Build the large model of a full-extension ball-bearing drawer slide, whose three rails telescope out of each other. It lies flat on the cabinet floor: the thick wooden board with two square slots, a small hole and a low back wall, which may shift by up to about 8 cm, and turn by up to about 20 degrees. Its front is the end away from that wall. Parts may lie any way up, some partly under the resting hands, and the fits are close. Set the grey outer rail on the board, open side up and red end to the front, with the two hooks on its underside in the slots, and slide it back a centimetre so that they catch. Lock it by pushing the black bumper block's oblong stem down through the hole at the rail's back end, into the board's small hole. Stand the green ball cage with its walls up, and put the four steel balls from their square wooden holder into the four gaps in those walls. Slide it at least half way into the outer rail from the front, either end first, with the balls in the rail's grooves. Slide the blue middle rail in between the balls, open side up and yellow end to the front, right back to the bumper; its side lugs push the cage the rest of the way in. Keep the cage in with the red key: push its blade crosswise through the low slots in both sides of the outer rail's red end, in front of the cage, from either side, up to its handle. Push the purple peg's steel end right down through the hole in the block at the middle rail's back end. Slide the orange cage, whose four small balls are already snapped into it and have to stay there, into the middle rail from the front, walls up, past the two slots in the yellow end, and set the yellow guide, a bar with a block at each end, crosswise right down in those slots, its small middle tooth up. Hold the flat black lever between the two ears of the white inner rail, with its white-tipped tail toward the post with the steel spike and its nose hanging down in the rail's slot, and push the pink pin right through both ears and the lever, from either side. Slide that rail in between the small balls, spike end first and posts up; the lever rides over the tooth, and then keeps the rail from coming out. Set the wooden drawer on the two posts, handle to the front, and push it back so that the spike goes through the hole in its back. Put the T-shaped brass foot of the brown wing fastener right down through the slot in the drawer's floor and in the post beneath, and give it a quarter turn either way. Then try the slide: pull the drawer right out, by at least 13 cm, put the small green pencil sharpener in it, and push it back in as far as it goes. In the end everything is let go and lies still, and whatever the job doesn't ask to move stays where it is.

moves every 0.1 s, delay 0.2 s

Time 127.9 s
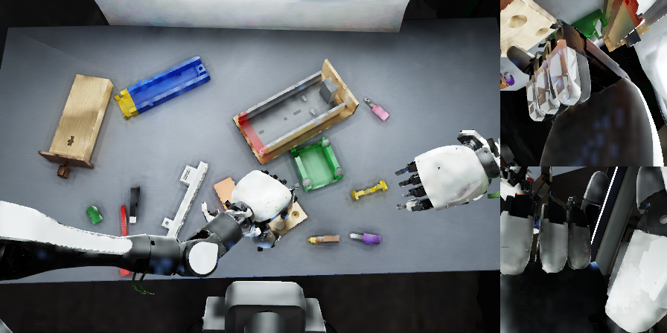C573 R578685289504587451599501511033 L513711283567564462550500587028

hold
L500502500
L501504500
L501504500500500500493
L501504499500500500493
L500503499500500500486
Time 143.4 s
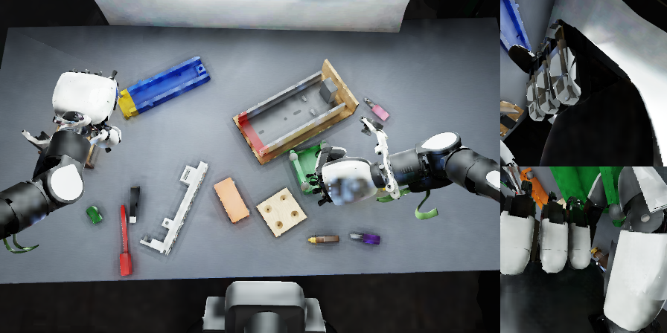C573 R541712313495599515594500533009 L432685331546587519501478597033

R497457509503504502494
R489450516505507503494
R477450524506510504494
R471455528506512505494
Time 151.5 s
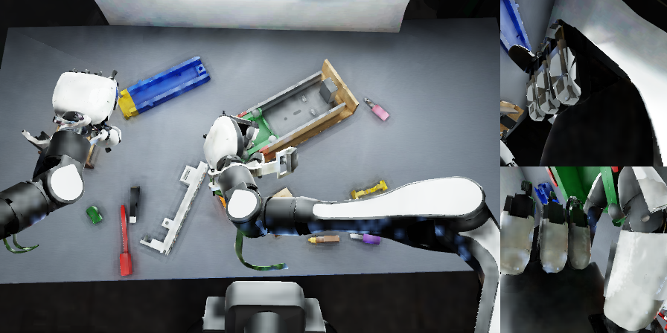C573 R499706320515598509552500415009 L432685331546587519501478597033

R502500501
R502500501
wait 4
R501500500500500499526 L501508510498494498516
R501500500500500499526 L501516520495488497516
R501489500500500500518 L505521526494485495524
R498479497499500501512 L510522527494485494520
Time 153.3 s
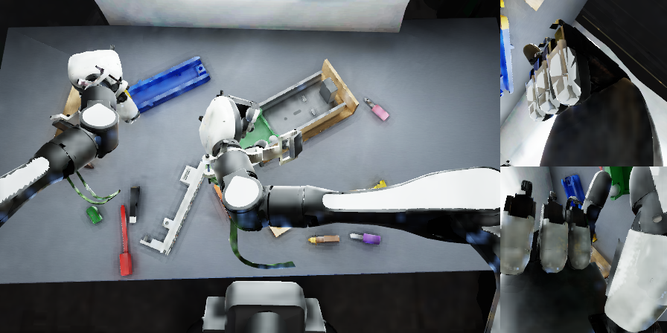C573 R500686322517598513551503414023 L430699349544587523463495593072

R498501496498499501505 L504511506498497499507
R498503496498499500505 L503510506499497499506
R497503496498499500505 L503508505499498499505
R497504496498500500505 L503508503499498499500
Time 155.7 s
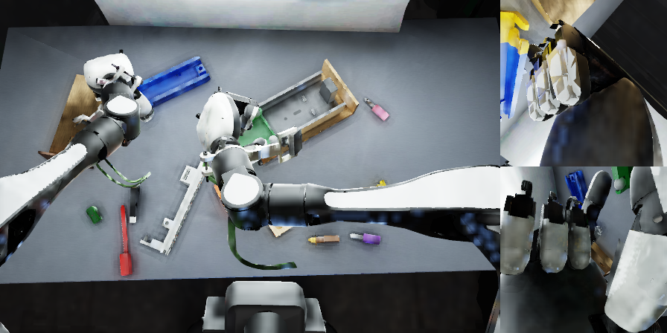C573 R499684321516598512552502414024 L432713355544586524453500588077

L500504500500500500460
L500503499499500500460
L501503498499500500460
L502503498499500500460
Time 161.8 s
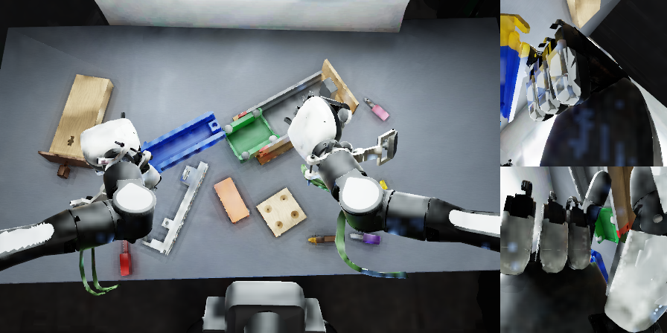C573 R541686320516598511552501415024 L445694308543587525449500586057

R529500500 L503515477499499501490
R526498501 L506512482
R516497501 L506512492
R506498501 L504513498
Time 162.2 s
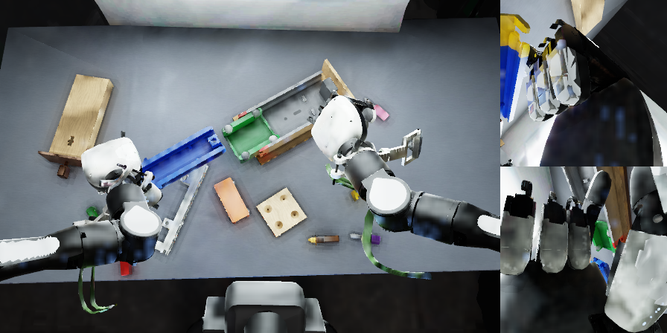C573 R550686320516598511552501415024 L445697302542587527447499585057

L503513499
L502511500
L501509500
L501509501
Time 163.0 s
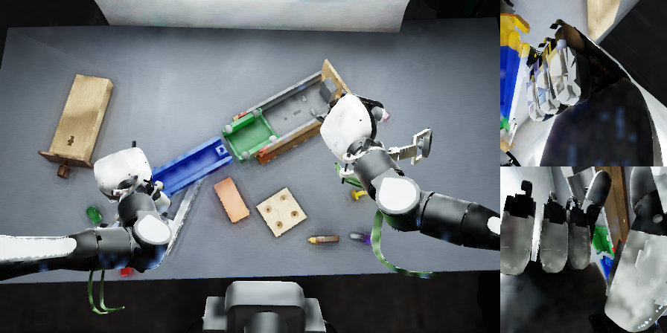C573 R553685321517598512552501414024 L447704300543587526448500585057

hold
hold
hold
hold
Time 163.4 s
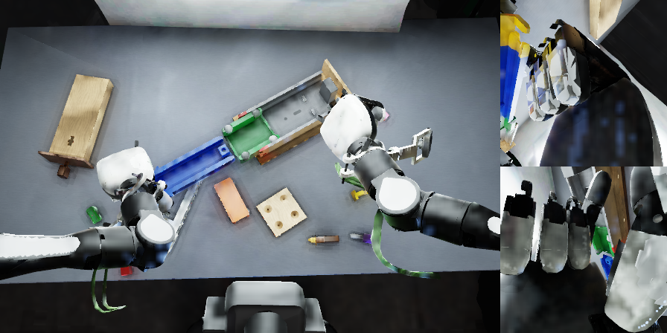C573 R553685321517598512552501414024 L448705301543586526448500586057

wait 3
L501500501501500500490
L502499502
L505499504
L508499505
L509500505
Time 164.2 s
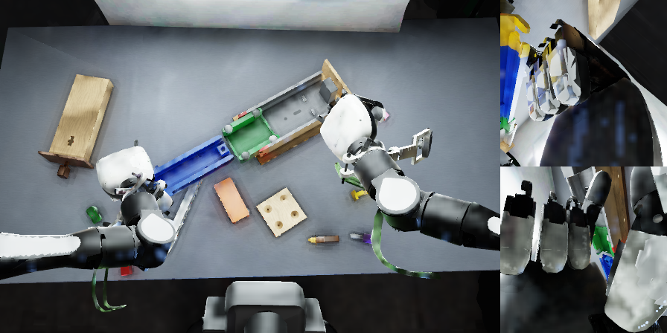C573 R553685321517598512552501414024 L448705301542587527448499585057

L509500504
L509500504
L509500504
L515501508
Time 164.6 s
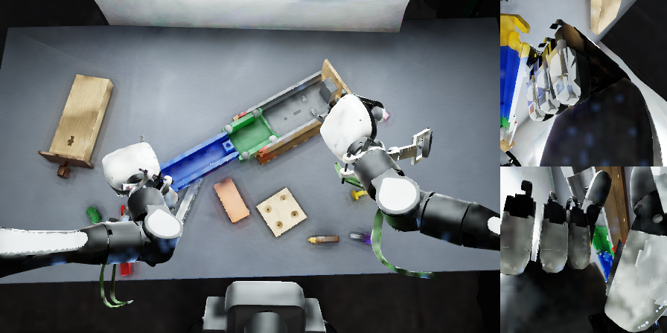C573 R553685321517598512552501414024 L451704303542587527448499586057

L521501512
L527500514
L528500514
L528501514
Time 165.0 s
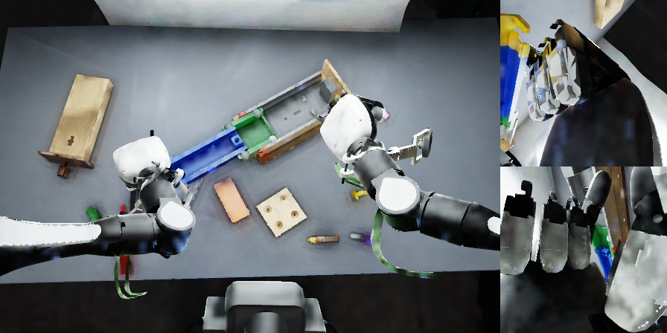C573 R553685321517598512552501414024 L456704306542587527448499585057

L528501514
L524501512
L520500509
L518501507
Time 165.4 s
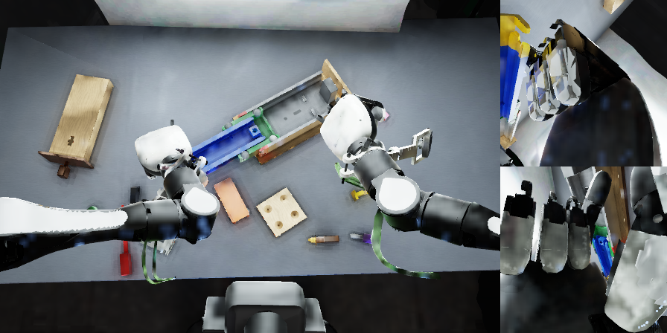C573 R553685321517598512552501414024 L466704312542587527448499585057

L517500508
L519500510
L522500511
L523500512
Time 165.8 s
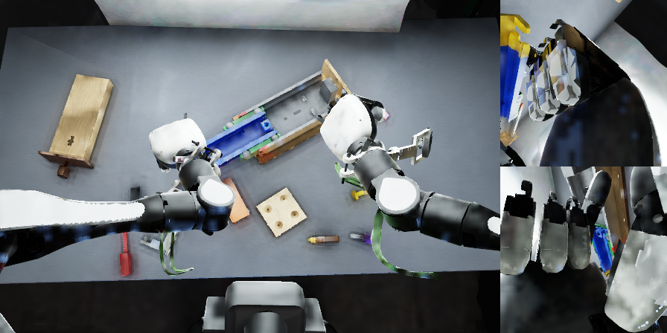C573 R553685321517598512552501414024 L471704315542587526448499585057

L524500512
L524500512
L524500512
L522500511
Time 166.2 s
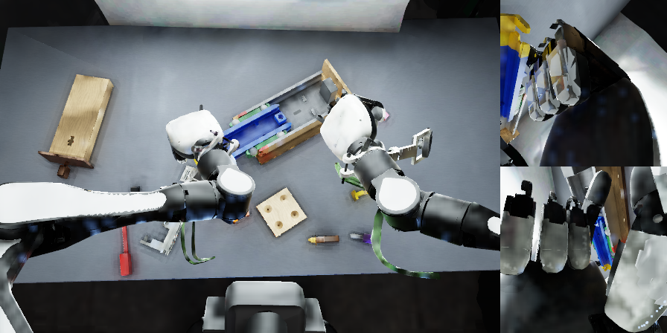C573 R553685321517598512552501414024 L479704319542587526448499585057

L520500510
L517500508
L511500505
L509500503
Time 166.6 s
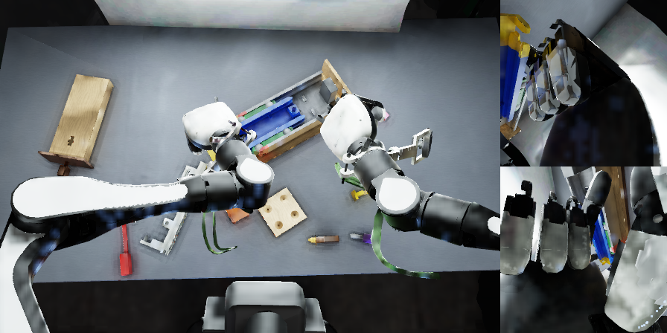C573 R553685321517598512552501414024 L486704323542587527448499585057

L509500503
L510500504
L510500504
L509500504
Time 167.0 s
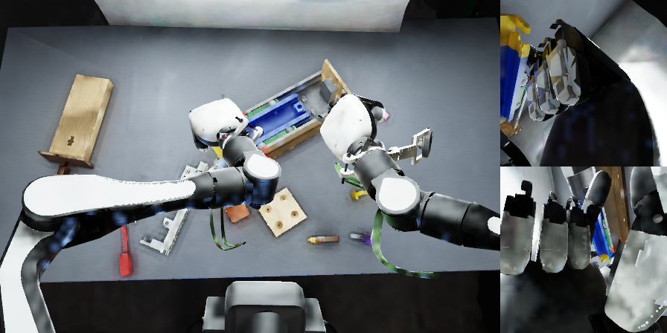C573 R553685321517598512552501414024 L489704325542587527448499585057

L509500504
L506500503
L504499502
L503499501
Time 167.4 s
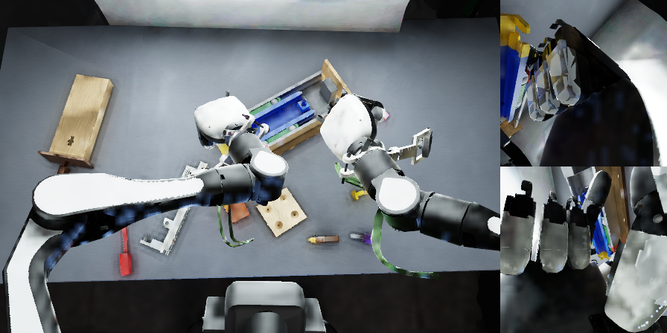C573 R553685321517598512552501414024 L491704326541587527448499585057

L502499501
L503499501
L502499501
L502499501
L502500501
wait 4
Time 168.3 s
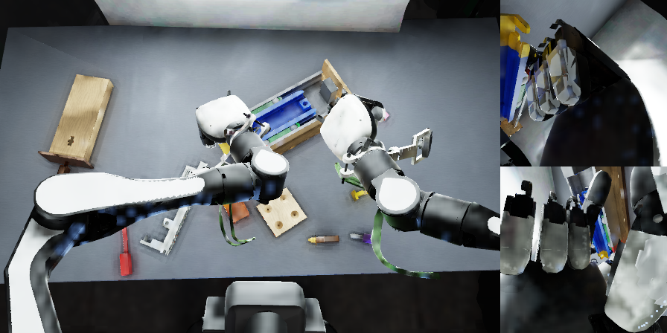C573 R553685321517598512552501414025 L491705326542587527448499585057

hold
L500499500500500500527
L500499500500500500527
L500500500500500500522
L499502498499500501512
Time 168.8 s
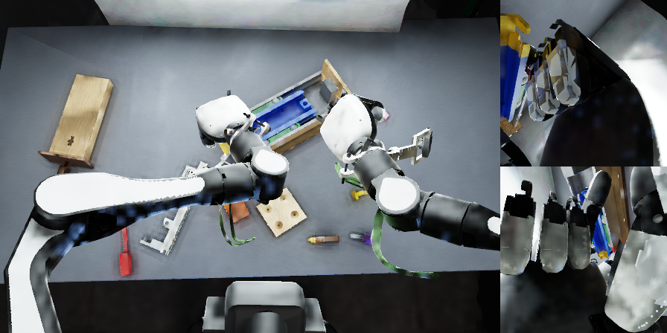C573 R553685321517598512552501414025 L492704327543586527448499585061

L499503497499500500508
L500503498499500500506
L499502499499500500505
L500501499500500500505
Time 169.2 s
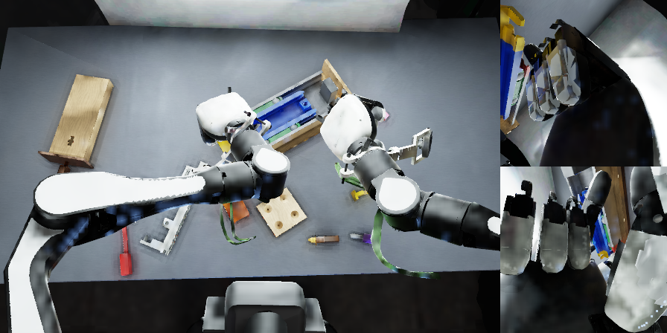C573 R553685321517598512552501414025 L492703327543586528448498585071

L500501499500500500505
L499489499
L499476500
R487505506498500502519 L493469501
R474510512497501504519 L483469503
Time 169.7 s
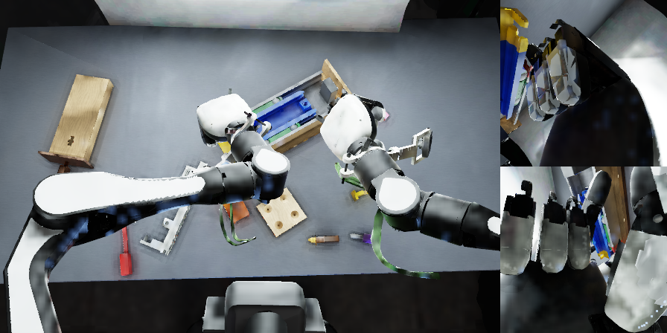C573 R553685321517598512552501414025 L492702326543586526448500586073

R477509510497500504515 L483482502
R472511509497499504526 L477486502
R469513512496500505524 L470484501
R471511512497500504518 L473484501
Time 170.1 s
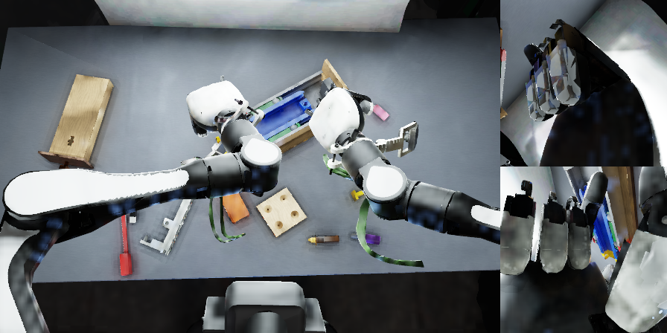C573 R547687324514599509551501414039 L488692328543586528448499586073

R470510511497500504525 L474485503
R472510510497500504521 L478488502
R474509509497500504516 L482489501
R478508507497500503510 L485491501
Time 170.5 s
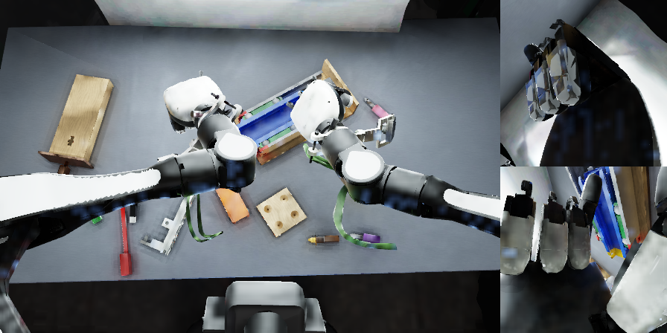C573 R538691329509599506550500414060 L479688328543586528448499585073

R486505504498500502508 L491494500
R489507503499500502509 L494497500
R491508502499500502508 L498499500
R492508503499499501506
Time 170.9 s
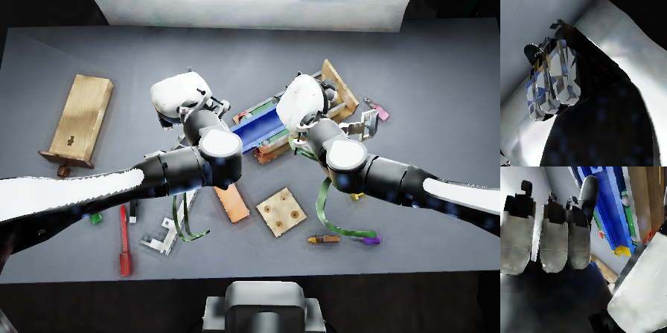C573 R532693332505600503550500413068 L475685328543586528447498585073

R493507502499499500505
R493507502500500500505
R493507502499500501505
R493507502499500501505
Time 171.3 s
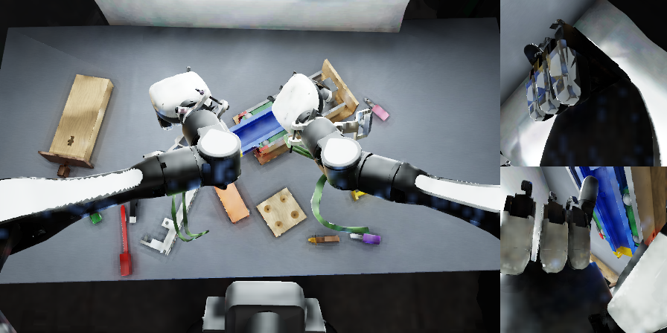C573 R530696333504600502550500413070 L475685328543586528447499585073

R495505501500500501505
R497504500500500500505
R498502499500499499505
R498501500
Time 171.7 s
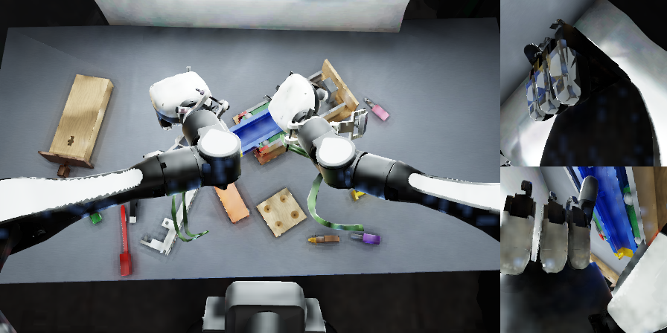C573 R528697334503600502550500413071 L475685328543586528447499585073

hold
hold
hold
hold
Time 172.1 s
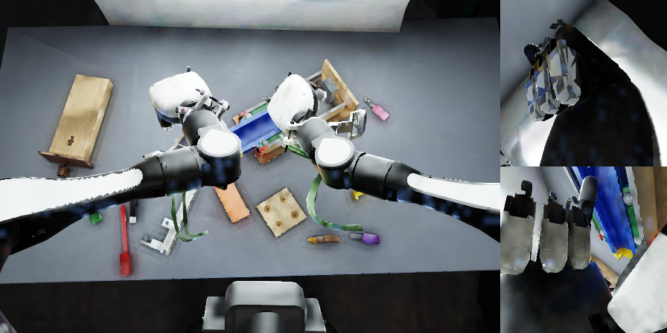C573 R528698334503600502550500414071 L475685328543586528447499585073

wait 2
R500505500
R500511499500501501500
R501514499
R502514501
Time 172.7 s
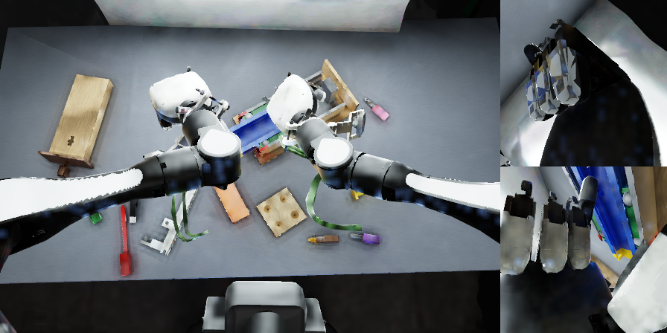C573 R528699334503600502550500413071 L475685328543586528447499585073

R504508502
R505502503
R506499504
R507499504
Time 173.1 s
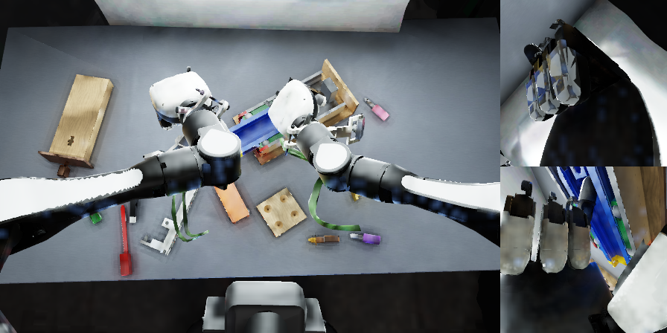C573 R528703334502600502550500413071 L475685328543586528447499585073

R512499507
R516499509
R515500508
R516500507
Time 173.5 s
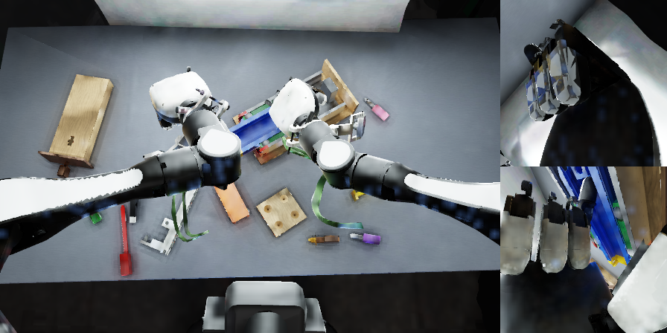C573 R529703335501600501551500414071 L475685328543586528447499585073

R517499507
R519499509501502498500
R521500510501503497500
R521499509502504497500
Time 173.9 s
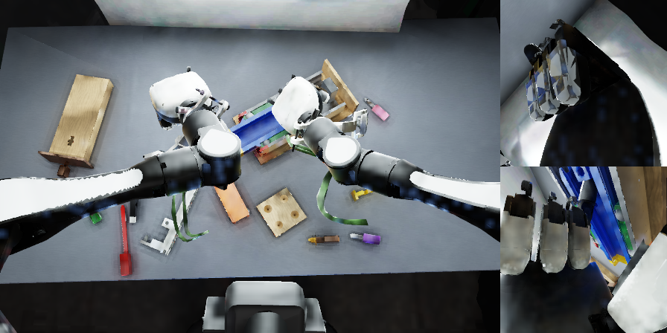C573 R529703335499600500553500415071 L475685328543586528447499585073

R522499510502504497500
R525499512502504497500
R524499511502504497500
R523500510502505496500
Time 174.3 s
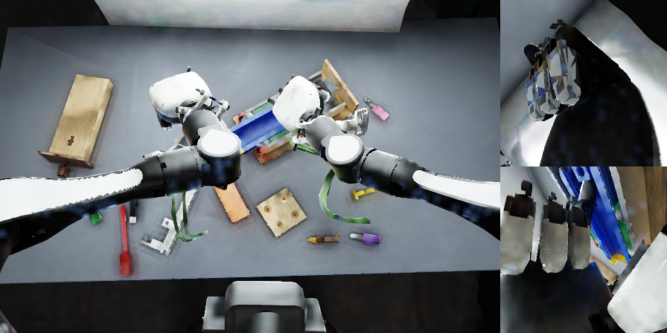C573 R530703336499600499554500416071 L475685328543586528447499585073

R523500510503505496500
R523499511503505496500
R524499510503506496500
R523500510503505496500
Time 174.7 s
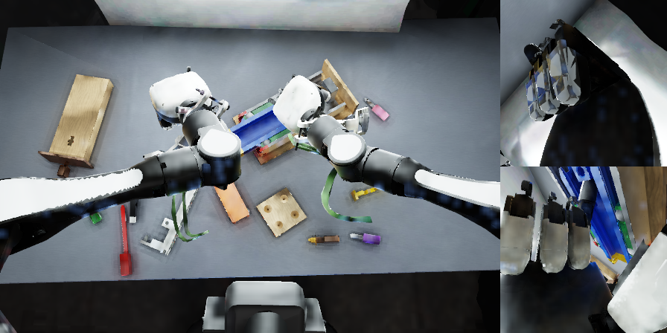C573 R530703336498600499555500416071 L475685328543586528447499585073

R523499510503505496500
R523499510503505495500
R523499510503505495500
R523499510502506496500
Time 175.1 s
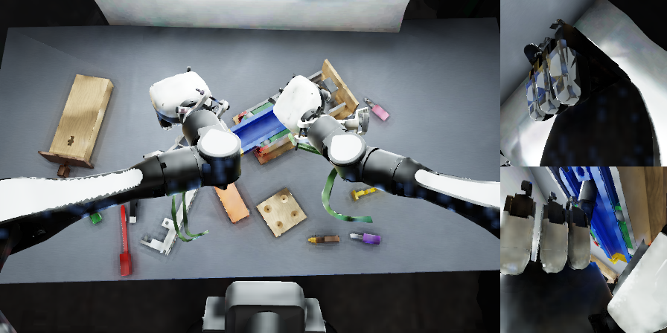C573 R530703336498600499555500416071 L475685328543586528447499585073

R523499510502506496500
R523499510503506496500
R523499511503506496500
R500500500500500500500
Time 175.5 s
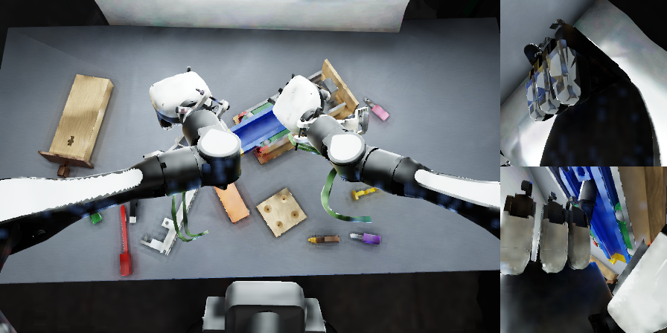C573 R530703336498600499555500417071 L475685328543586528447499585073

hold
R504500502
R504500502
R502500499503504497500
R499500495505506495500
R501500497503505497500
R503500499
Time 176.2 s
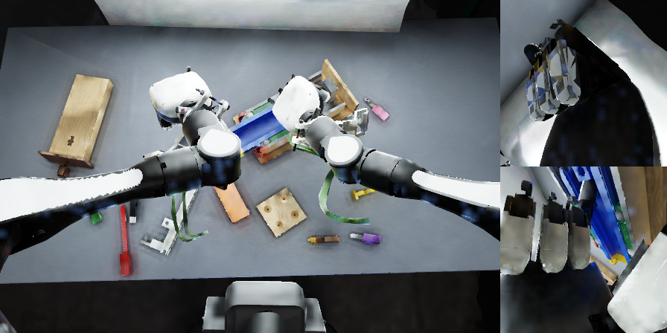C573 R530703336500600501553501415071 L475685328543586528447499585073

R505499502
R508499504
R512499506
R515499508
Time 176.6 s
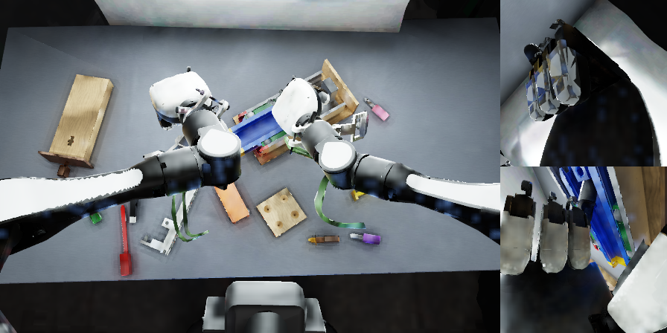C573 R530703335502600502551501414071 L475685328543586528447499585073

R515499507
R517499508502502498500
R519499509502503498500
R521499510502503498500
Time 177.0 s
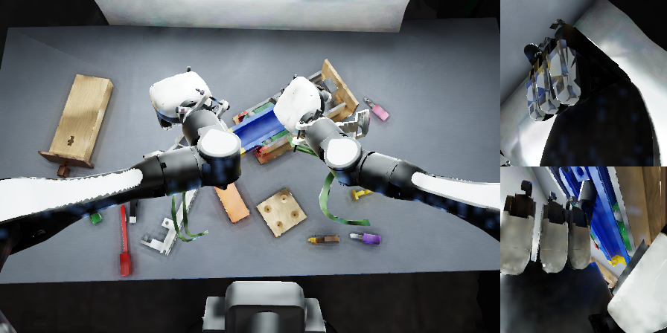C573 R531703336500600501553501415071 L475685328543586528447499585073

R522499511502503497500
R524498512502504496500
R525499512502504497500
R524499512502505497500
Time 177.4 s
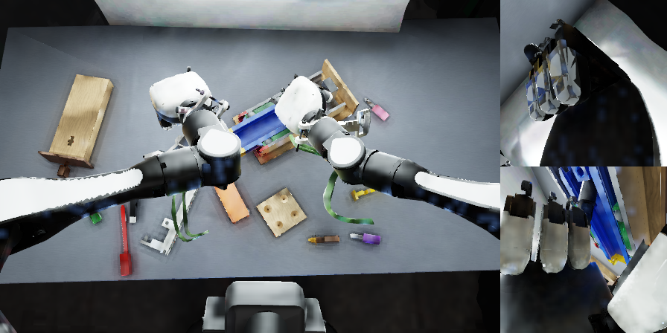C573 R531703336499600501554501416071 L475685328543586528447499585073

R524499511503505496500
R524499511503505496500
R524499511503506496500
R524499511503506496500
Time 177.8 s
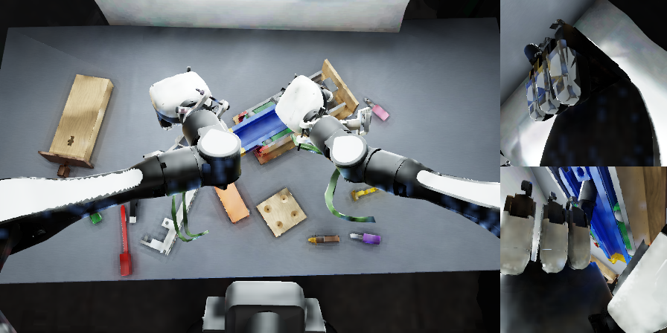C573 R531703336498600500555501416071 L475685328543586528447499585073

R524499511503505496500
R524499511503505496500
R524498511503506495500
R524499511503506495500
R524499511503506496500
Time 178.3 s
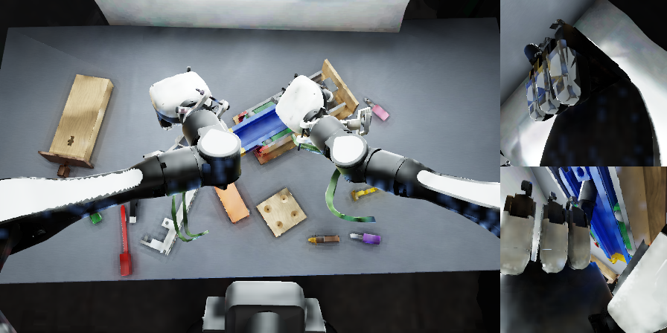C573 R531703336498600500555501417071 L475685328543586528447499585073

R524498511503506496500
R524499511503506496500
R524499511503506496500
R500500500500500500500
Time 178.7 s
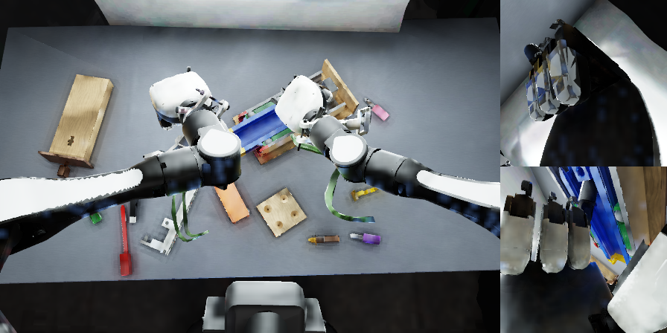C573 R531703336498600500555501417071 L475685328543586528447499585073

hold
R504500502
R504500502
R501499499502504498500
R497498496503506496500
R500498499503505497500
R502499501
R505499502
R507498504
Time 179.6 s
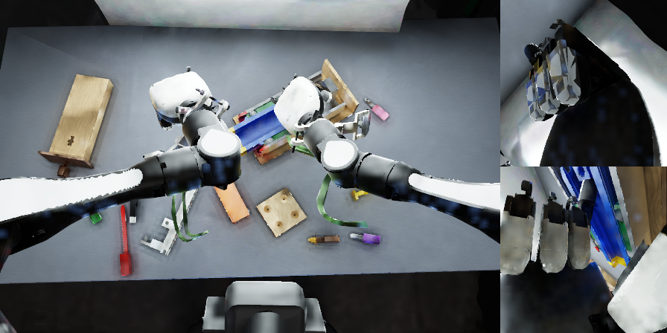C573 R531703336503600503551501414072 L475685328543586528447499585073

R511499505
R513499506
R513499506
R514499506
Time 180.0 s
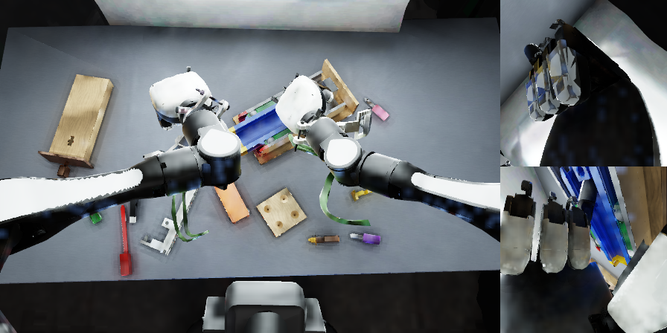C573 R532703336501600502552502414072 L475685328543586528447499585073

R514499506
R514499506
R512499505
R511499505
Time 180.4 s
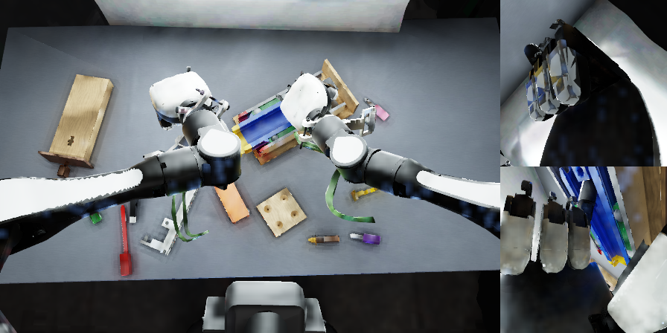C573 R534703338501600502552502414072 L475685328543586528447499585073

R511499505
R509499504
R509499503
R508499503
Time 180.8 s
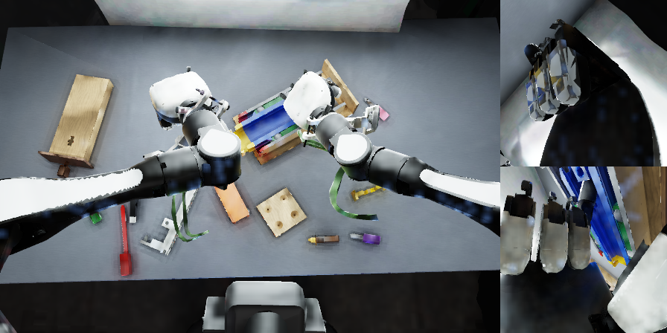C573 R535703339501600502552502414072 L475685328543586528447499585073

R508499503
R508499503
R508499503
R507499502
R505499501
hold
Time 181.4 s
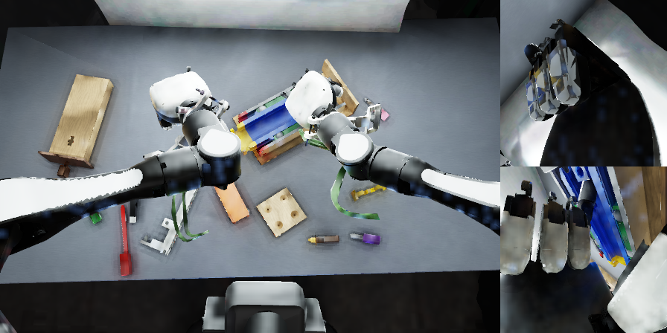C573 R537703339502600503551502414072 L475685328543586528447499585073

hold
hold
hold
R497498499 L485501500
